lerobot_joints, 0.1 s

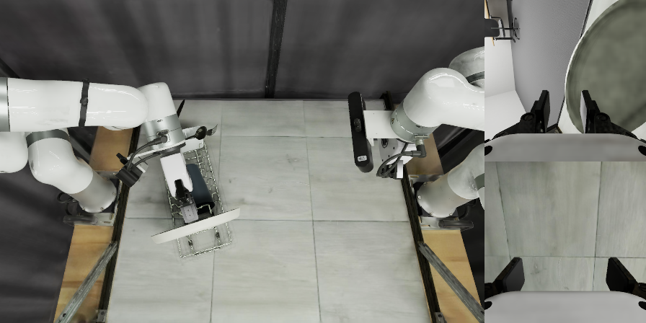R joints 0 -39 0 40 -4 79 0, 20 -264 287, 4 -4 -100, -100 0 -4, 89. L joints 26 -34 -14 26 -67 72 -154, -124 196 268, -76 -27 -59, 55 20 -81, 37. Camera -310 73 984, 41 0 -91, 1 -100 0
{"right_j1.pos": -0.2, "right_j2.pos": -38.9, "right_j3.pos": 0.0, "right_j4.pos": 39.7, "right_j5.pos": -3.7, "right_j6.pos": 78.7, "right_j7.pos": 0.1, "right_grip.pos": 100, "left_j1.pos": 26.1, "left_j2.pos": -34.0, "left_j3.pos": -14.1, "left_j4.pos": 26.0, "left_j5.pos": -66.9, "left_j6.pos": 72.4, "left_j7.pos": -153.9, "left_grip.pos": 42}

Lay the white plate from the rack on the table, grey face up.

{"right_j1.pos": -0.2, "right_j2.pos": -38.9, "right_j3.pos": 0.0, "right_j4.pos": 39.7, "right_j5.pos": -3.7, "right_j6.pos": 78.7, "right_j7.pos": 0.1, "right_grip.pos": 100, "left_j1.pos": 25.8, "left_j2.pos": -33.5, "left_j3.pos": -14.7, "left_j4.pos": 25.8, "left_j5.pos": -67.8, "left_j6.pos": 71.4, "left_j7.pos": -153.6, "left_grip.pos": 41}
